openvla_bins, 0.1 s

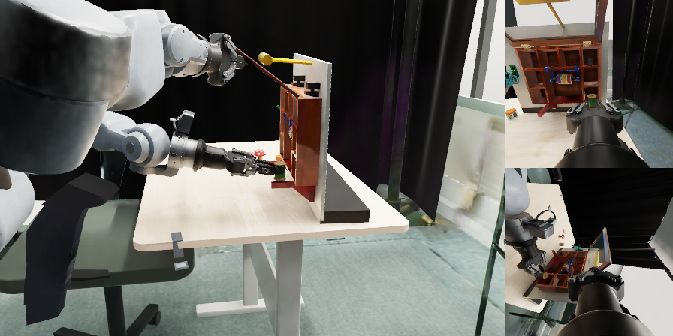R -16 -213 899, 46 -13 88, 6 -98 -18, 0. L 58 4 989, 97 18 14, 8 31 -95, 22. Camera 406, 0 -95 -30

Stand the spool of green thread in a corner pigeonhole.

128 128 128 128 128 128 0 128 128 128 128 128 128 24
